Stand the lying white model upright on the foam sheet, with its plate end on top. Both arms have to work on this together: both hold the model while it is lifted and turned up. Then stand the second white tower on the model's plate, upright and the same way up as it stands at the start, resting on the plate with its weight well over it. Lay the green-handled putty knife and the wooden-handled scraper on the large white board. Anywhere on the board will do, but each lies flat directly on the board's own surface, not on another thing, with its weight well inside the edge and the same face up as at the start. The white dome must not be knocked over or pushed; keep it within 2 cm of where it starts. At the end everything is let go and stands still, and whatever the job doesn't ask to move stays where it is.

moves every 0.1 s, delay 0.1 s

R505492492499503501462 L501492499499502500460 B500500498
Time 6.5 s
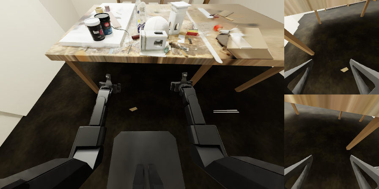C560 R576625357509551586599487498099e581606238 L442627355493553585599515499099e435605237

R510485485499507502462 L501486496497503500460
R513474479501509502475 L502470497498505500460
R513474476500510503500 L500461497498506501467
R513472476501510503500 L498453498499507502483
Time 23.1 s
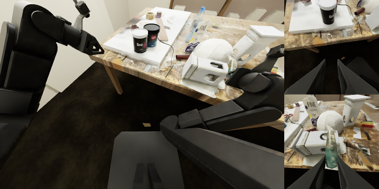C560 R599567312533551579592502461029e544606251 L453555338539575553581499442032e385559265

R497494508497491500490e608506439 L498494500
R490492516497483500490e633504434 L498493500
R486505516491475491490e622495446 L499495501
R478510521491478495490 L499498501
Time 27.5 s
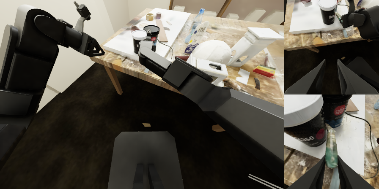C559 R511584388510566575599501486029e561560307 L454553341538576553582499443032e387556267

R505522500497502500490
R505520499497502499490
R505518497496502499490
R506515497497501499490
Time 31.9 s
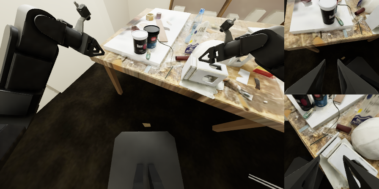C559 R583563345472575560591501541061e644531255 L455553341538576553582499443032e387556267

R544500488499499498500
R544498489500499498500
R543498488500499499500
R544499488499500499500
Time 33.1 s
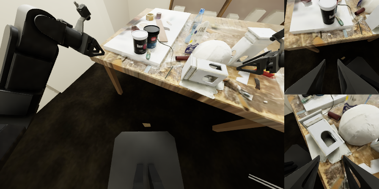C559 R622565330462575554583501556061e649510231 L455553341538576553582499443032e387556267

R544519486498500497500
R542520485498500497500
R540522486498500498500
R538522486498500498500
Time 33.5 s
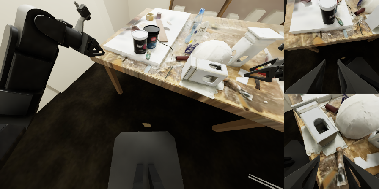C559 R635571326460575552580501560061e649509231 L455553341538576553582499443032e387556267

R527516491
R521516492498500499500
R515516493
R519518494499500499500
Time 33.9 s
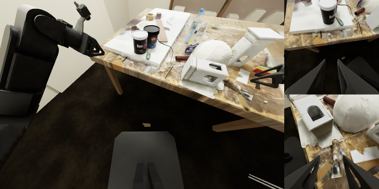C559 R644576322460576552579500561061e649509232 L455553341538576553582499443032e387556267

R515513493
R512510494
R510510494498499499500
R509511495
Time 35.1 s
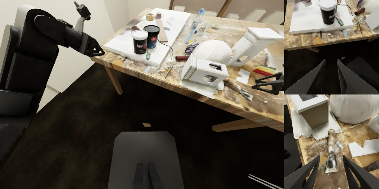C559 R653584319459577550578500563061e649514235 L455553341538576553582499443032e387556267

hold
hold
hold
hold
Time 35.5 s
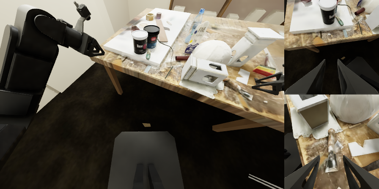C559 R653584319460577550578500563061e649514235 L455553341538576553582499443032e387556267

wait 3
R495508506
R491515510
R485522515
R486522514
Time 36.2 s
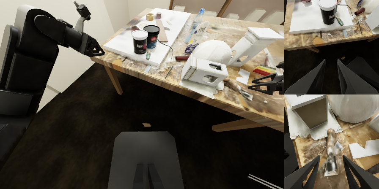C559 R652588321460577550578500563061e649516237 L455553341538576553582499443032e387556267

R491514508
R494511506500499500500
R496511506
R495511508
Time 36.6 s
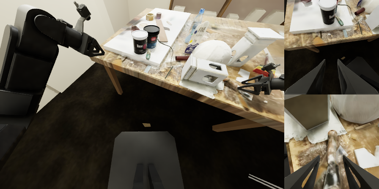C559 R648595324459577549577500564061e648521240 L455553341538576553582499443032e387556267

R494507507
R497503505
R500502504
R498503505
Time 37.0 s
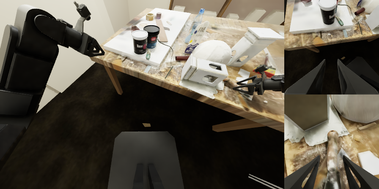C559 R646598326459577549577500564061e648524242 L455553341538576553582499443032e387556267

R496504506
R496504506
R498504505
R499501504
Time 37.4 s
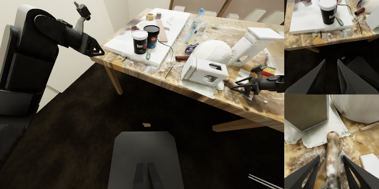C559 R645600328459577549577500564061e648526243 L455553341538576553582499443032e387556267

R500500502
hold
hold
R500499501500500500492
R500499501500500500492
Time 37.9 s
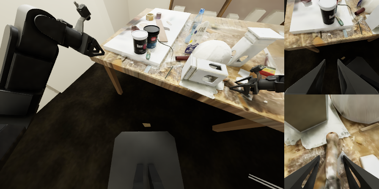C559 R645601329459577549577500564059e647527244 L455553341538576553582499443032e387556267

R500499501500500500485
R499499500500500500485
R499499500500500500485
R499499500500500500485
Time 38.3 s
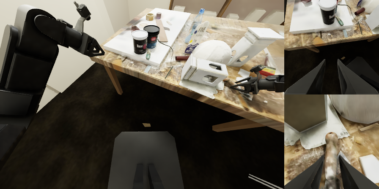C559 R645601329459577550577500564038e647527244 L455553341538576553582499443032e387556267

R499499499500500500485
R498499499500500500485
R499499499500500500492
R499499499500500500492
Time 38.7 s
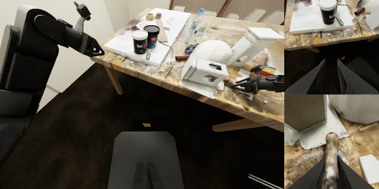C559 R645601329460577550577499564029e647527244 L455553341538576553582499443032e387556267

R499499499500500500492
R498498500
R498499499
R498499499
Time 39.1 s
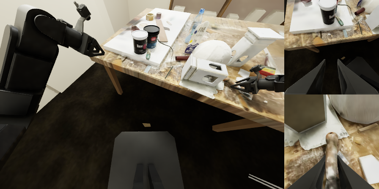C559 R645601329460577550577499563029e647527244 L455553341538576553582499443032e387556267

hold
hold
hold
hold
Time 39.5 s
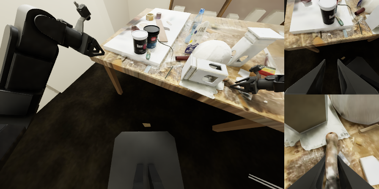C559 R644601329459577550577499564029e648526243 L455553341538576553582499443032e387556267

R502486496
R504473493500501501490
R507453489502502500490
R509442487503503500490
R504437486503503500490
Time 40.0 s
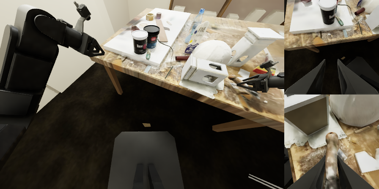C559 R645589326459576551579502561029e649519239 L455553341538576553582499443032e387556267

R500439488502503500490
R487447495502503500490
R479453502503505500490
R466463509504503501490
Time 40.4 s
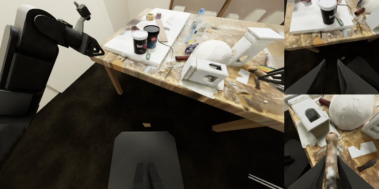C559 R646570321463576554584502554029e649505229 L455553341538576553582499443032e387556267

R461471513504503500490
R460476515504503501490
R458480515504502501490
R461483517504504500490
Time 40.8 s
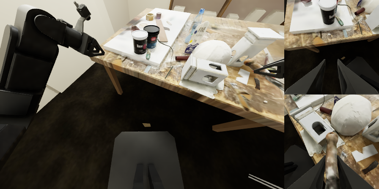C559 R634564324468576557589502546029e648501226 L455553341538576553582499443032e387556267

R459486518503503500490
R454487519504502501490
R453488521504502502490
R455488519504502501490
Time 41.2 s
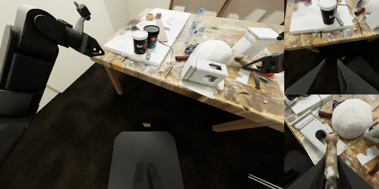C559 R622563329476576560593501537029e649505228 L455553341538576553582499443032e387556267

R457486521505502501490
R457487520504502501490
R458486520505503501490
R458486520505503501490e496538529
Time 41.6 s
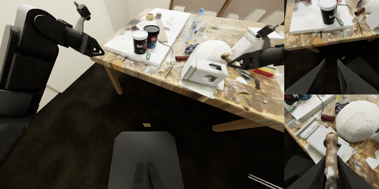C559 R608564335480577561596501529029e649515235 L455553341538576553582499443032e387556267

R458486519505502500490e493540532
R457489520505503502490
R458494517502503501490
R459489519504504501490
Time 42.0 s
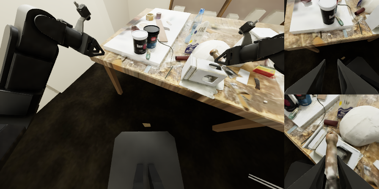C559 R595563341486576563598500521029e646529248 L455553341538576553582499443032e387556267

R459488520504504501490
R460491520503503501490
R461491522503503501490
R464492524503505501490
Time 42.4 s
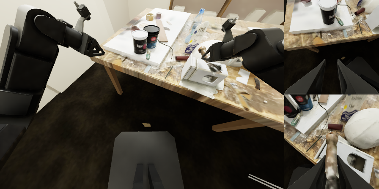C559 R581563347491575565599500513029e639538264 L455553341538576553582499443032e387556267

R466494526502505500490
R470496529501506500490
R475497532502508500490
R477498534502508500490
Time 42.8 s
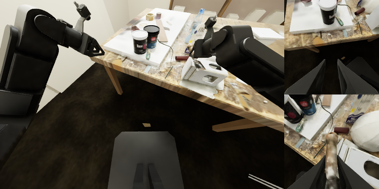C559 R568563354495575566600501507029e628542279 L455553341538576553582499443032e387556267

R477500535500507500490
R480499537500508500490e469489535
R483498538501509499490e469486533
R485499538501508499490
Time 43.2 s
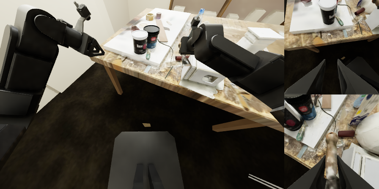C559 R558566364500576565600501498029e616543292 L455553341538576553582499443032e387556267

R485501539501508499490
R487503539500508499490
R488500541501508499490
R489499541501509500490
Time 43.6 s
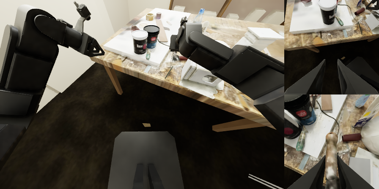C559 R550570376506577564600501490029e603543301 L454553341538576553582499443032e387556267

R489500540500509500490
R489500539500509500490
R489499539500509500490
R489500538500509500490
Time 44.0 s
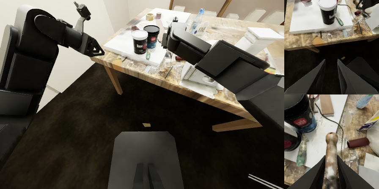C559 R544574389512577563598500482029e589543308 L454553341538576553582499443032e387556267

R489502538500508501490
R492509533500507501490
R496515528499507501490
R501510517498506501490
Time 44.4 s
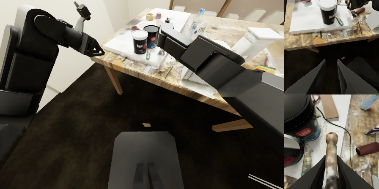C559 R537579401515576563597500476029e574542312 L454553341538576553582499443032e387556267

R502509512499505500490
R501508513
R499512511
R498509507
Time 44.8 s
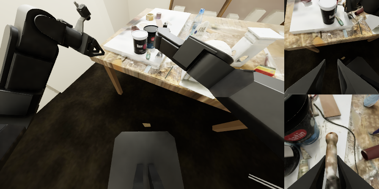C559 R537585406518576562596499473029e567543313 L454553341538576553582499443032e387556267

R500508504
R501507504
R501507503
R499508501
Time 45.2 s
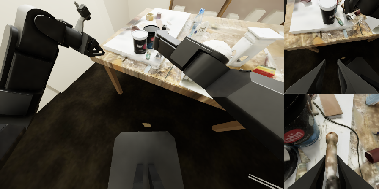C559 R537588407518576562596499473029e564543313 L454553341538576553582499443032e387556267

R499508501
R499508501
R499508501
R499505501
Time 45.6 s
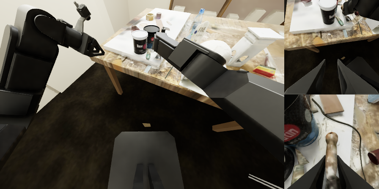C559 R536591408518576562596499473029e562544313 L454553341538576553582499443032e387556267

R500503500
hold
hold
hold
R500500500499501501520
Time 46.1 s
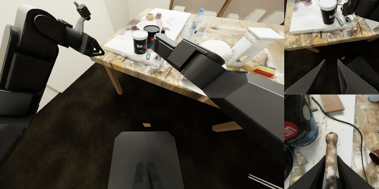C559 R536592408518576562596499472029e562544313 L454553341538576553582499443032e387556267

R500500500499500501520
R499498501500500501515 Le490481499
R500497501 Le488476498
R499485497 L502501498502499503500
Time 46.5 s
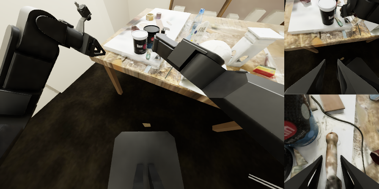C559 R536592408518577561596500472047e562544313 L455553341539576553582498443032e386554267

R498472494 L516502498505498499500
R499460491503494499505 L529505492505500496500e502495506
R508454490505491498505 L534511489504502496500e502495507
R509460493506493498500 L523509489502502499500
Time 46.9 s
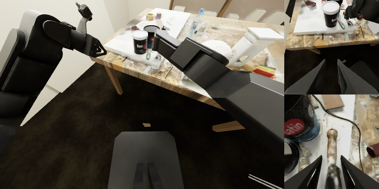C559 R536587403515580558596501473050e567544313 L458554341536572559585501447032e386552268

R508463491506492498500 L522503493505500498500
R503463485504489499500 L526506494506499497500
R507459482505486498500 L537511488504501496500e512506513
R515459483505487498500 L536514487504501497500e513506513
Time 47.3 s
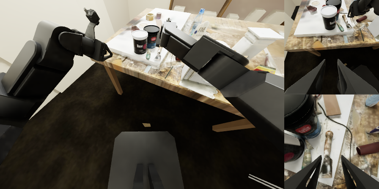C559 R539576398509579561599502483051e580542311 L464555340534567566587504451032e388554270

R515462480502485497500 L533510488505501498500
R511465478500482496500 L534508489505501496500
R511472478497481495500 L535511488505501496500
R512479479495482494500 L534514487504501496500
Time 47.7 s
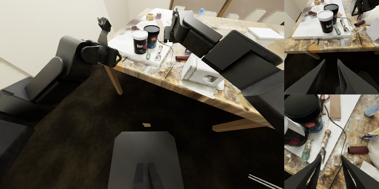C559 R545566390499580560600499504051e596538307 L474558338532560573589506455032e394559275

R512486482494483493500 L534513487504501496500
R512490483494483493500 L533512488504500497500
R512493485493484492500 L534512488504501497500
R514494485493485492500 L534512488504501496500
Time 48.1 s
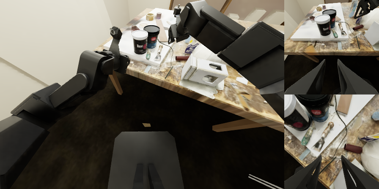C559 R549563383492587549595493529051e605531303 L484561336531552580591507460032e403567278

R513494486493485492500e515471494 L532513488504500497500
R516495486492485492500e514468494 L532514489504500497500e526515507
R522494488493486490500 L532515491503500497500
R521496489492488492500 L529517493504499498500
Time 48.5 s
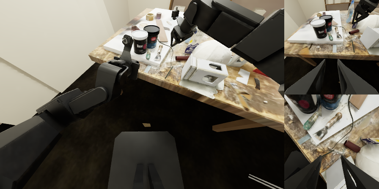C559 R551562377490593535584489553051e609523302 L494563333531543585593506463032e414574281

R520500487491487492500 L530517493504499498500
R520499488491487492500e505470497 L530518492503499498500
R521496489491488492500e503466497 L530516493503499498500
R525494491493487490500 L530516493504499498500
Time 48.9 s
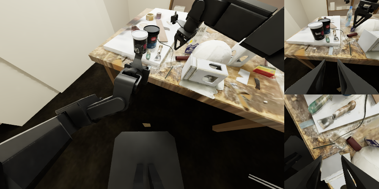C559 R555563370492598520569491572051e611517301 L504566331529535589594506468032e425581281

R521497489492487493500 L530516492504499499500
R520502487491488492500 L530517492504499499500
R520499488491488492500e496473500 L530516492505499498500e529517488
R519495489492487492500e493464501 L529516492504499499500e528516486
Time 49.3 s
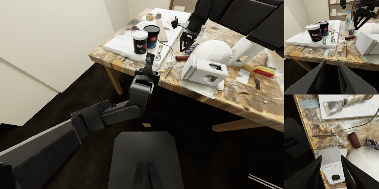C559 R560563365498600506550496586051e610511301 L513569329526527593596505472032e436588278

R518494497497493492500 L520514494
R513498496496495495500 L517510496502500499500
R510502491494492495500e492483502 L516507496504499499500
R510501492495492494500e490480502 L520511493503500500500
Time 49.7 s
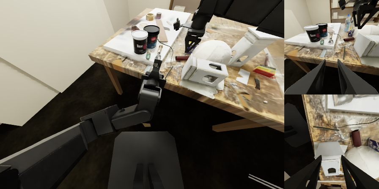C559 R565563361505600498538500592051e608502301 L519571329523522595597504475032e443592275

R509493497498494495500 L518510493
R507495498498496497500 L512508496502501500500
R507501496497496497500e491485502 L511506496
R506500496497496496500e488481502 L513507495502501500500
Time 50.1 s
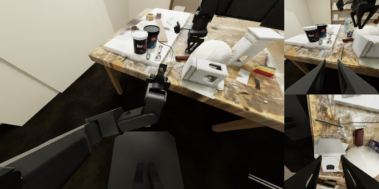C559 R567563359509599494530504595051e606497302 L524573328522519596597504477032e448594273

R508495497497495494500 L513506494
R506496497497495497500 L513506494502501500500
R506500497498497498500 L511505495
R505500498e493486500 L508505496
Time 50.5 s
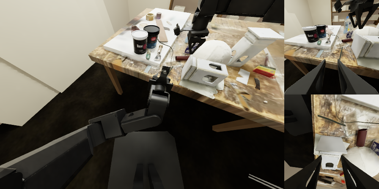C559 R568562358513599490523506597051e602493303 L526574327521517596597504478032e451595272

R504500498e493486500 L506504497
R506496500500500496500 L505503497
R502496501 L505503496
R502498500 L505502496
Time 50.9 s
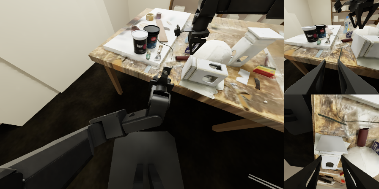C559 R569562357514598490523507597051e601491303 L527575327521517596597504478032e451595272

L505502496
L503502498
L502501499
hold
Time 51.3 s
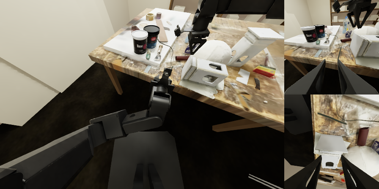C559 R569562357515598489524507597051e601491303 L528575326522516596597504477032e452595272

hold
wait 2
B502495496
B503491493
B505486490
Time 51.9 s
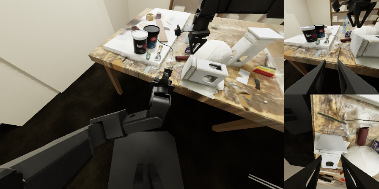C559 R569562357515598489524507597051e601490303 L528575326523516596597504476032e452595272

B505482488
B506481486
B506480486
B506480486
